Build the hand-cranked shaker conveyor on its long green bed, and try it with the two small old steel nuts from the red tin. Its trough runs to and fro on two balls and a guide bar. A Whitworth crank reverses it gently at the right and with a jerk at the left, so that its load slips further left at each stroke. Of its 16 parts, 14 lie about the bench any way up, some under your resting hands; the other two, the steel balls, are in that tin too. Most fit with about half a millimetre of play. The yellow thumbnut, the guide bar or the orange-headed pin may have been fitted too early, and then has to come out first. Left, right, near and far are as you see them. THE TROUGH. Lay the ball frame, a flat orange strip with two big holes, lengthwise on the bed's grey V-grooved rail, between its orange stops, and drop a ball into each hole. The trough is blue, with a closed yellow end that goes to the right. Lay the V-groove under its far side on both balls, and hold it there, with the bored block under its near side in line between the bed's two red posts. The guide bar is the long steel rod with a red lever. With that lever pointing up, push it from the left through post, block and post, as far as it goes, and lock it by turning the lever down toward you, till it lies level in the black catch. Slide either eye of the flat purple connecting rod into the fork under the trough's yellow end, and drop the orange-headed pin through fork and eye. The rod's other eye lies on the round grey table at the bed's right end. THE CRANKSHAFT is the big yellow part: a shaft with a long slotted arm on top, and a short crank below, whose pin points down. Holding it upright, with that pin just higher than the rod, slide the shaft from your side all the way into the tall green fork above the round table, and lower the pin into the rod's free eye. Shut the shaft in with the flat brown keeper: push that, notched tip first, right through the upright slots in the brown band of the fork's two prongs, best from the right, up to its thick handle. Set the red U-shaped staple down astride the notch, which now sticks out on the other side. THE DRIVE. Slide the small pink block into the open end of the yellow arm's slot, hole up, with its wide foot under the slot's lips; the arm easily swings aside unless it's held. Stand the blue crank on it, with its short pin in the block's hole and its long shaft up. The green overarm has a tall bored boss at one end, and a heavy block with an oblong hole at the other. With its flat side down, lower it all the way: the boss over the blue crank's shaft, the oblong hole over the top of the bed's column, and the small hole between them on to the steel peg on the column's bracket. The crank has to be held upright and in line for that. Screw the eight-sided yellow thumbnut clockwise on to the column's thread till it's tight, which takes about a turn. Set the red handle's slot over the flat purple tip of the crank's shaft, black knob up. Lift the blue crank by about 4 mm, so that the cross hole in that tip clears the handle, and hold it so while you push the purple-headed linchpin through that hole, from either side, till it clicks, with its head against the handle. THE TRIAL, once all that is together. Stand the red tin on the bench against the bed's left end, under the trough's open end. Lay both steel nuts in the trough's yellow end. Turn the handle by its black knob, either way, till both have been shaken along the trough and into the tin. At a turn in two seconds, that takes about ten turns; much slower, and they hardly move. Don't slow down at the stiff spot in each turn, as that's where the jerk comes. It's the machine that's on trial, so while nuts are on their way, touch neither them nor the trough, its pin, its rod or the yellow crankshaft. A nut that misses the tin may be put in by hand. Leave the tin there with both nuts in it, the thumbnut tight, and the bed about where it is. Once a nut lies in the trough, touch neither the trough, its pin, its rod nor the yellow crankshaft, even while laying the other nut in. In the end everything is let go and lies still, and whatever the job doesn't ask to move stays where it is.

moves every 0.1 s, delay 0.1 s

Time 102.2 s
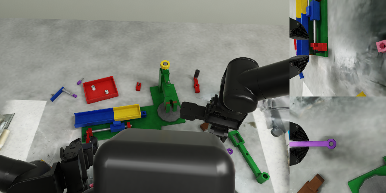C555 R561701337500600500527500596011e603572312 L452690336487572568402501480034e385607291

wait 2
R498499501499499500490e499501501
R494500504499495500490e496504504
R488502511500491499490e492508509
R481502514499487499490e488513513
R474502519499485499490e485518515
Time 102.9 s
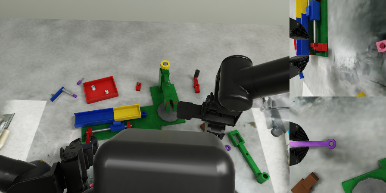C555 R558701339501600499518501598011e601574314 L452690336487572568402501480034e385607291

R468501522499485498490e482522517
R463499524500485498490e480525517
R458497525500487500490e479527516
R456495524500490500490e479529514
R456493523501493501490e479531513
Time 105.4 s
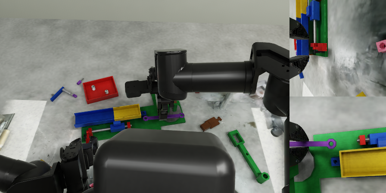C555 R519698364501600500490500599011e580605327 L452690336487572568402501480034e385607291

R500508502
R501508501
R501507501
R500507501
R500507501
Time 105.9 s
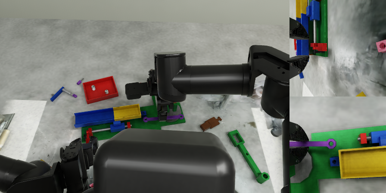C555 R519701365501600500490500599011e579607327 L452690336487572568402501480034e385607291

R501506501
R501505501
R500504501
R500503501
R500503501
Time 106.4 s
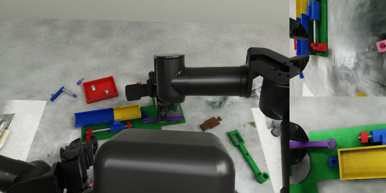C555 R519704365501600500490500599011e579608327 L452690336487572568402501480034e385607291

R501503501
R501503500
R501503501
R500503501
R500503501
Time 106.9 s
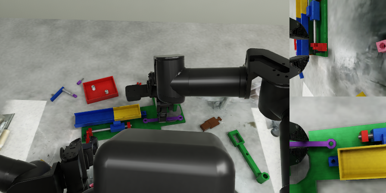C555 R519705365501600500490500599011e578609327 L452690336487572568402501480034e385607291

R500503500
R501503500
R501503500
R501503501
R500503501
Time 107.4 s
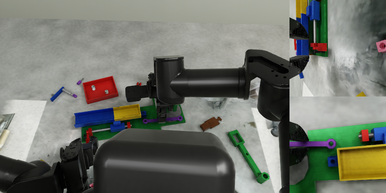C555 R519706365501600500490500599011e578610327 L452690336487572568402501480034e385607291

R500503501
R500503501
R501502500
hold
hold
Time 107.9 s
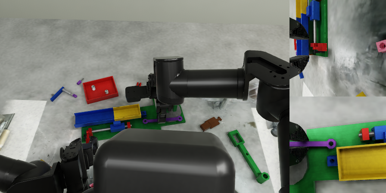C555 R519707366501600500490500599011e578610327 L452690336487572568402501480034e385607291

hold
R500501503
R499501506
R500500506
R500499506
R500500507
R500500507
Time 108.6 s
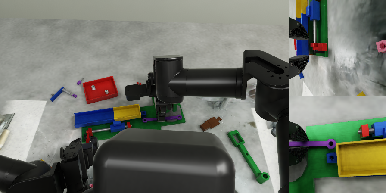C555 R518708368501600500489501599011e577610327 L452690336487572568402501480034e385607291

R500500507
R500500507
R500500506
R500500505
R500500505e501505499
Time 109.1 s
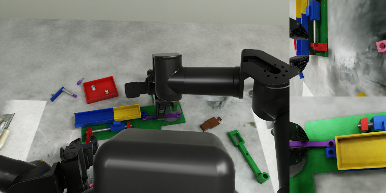C555 R518708371501600500490501599011e575610327 L452690336487572568402501480034e385607291

R501500505e501505499
R499500502
R500500503
R499500503
R499500502
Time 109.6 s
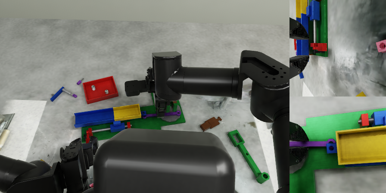C555 R518707372501600500490500599011e574611327 L452690336487572568402501480034e385607291

hold
R500500502
R500500503
R500500503
R500500503
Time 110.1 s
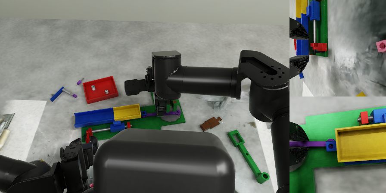C555 R518707373501600500490500599011e574612327 L452690336487572568402501480034e385607291

R500500503e501505499
R500500503e501506499
R499500501
hold
hold
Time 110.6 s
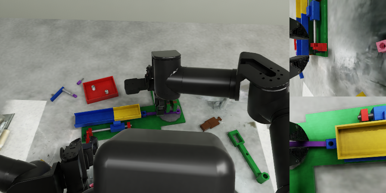C555 R518707375501600500490500599011e573613327 L452690336487572568402501480034e385607291

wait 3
R499500500500500500520
R500500500500500500520
R500500500500500500517
R500500500500500500507
hold
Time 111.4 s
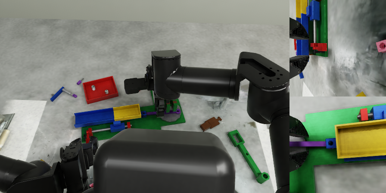C555 R517707375501600500490500599029e573612327 L452690336487572568402501480034e385607291

hold
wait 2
R500489500
R501478500
R500463502
R499455502
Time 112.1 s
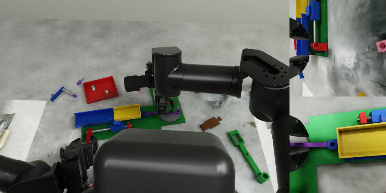C555 R518702374501600499490501599029e574610328 L452690336487572568402501480034e385607291

R498452502
R499454502
R500472502
R500489502
hold
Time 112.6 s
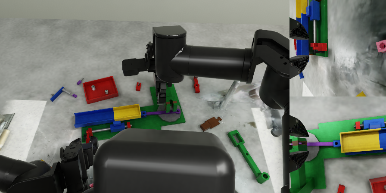C555 R517684375501600500490500599029e576599328 L452690336487572568402501480034e385607291

hold
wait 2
R500502496498500502500e505502499
R500506483495498508500e521509497
R499509468491496515500e541518492
R500507456489495521500e556525484
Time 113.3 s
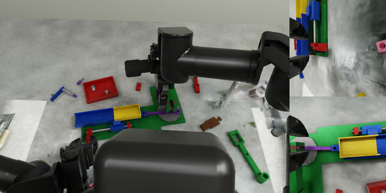C555 R517685370493600495487504599029e583601326 L452690336487572568402501480034e385607291

R501499450490495524500e565528475
R504490449492497525500e567527466
R506482451495498524500e563522459
R509478457498498520500e554515458
R509480466499499515500e541509463
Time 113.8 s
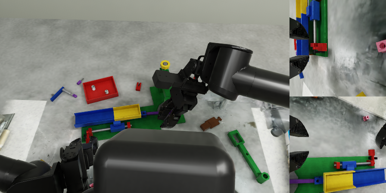C555 R518681346455588482478509597029e612612312 L452690336487572568402501480034e385607291

R506487479500500509500e524505476
R502495491500500504500e510503489
R499499497
hold
hold
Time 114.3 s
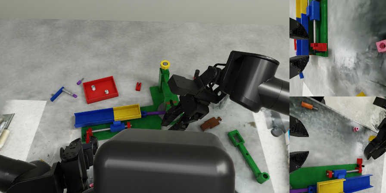C555 R520676339446582481476507597029e622614302 L452690336487572568402501480034e385607291

hold
R500503500e501502498
R500509499500501503500e504506494
R501518496500501506500e509512486
R504527492500502507500e513517479
R506534487500503509500e515519473
R508537480499504510500e517518468
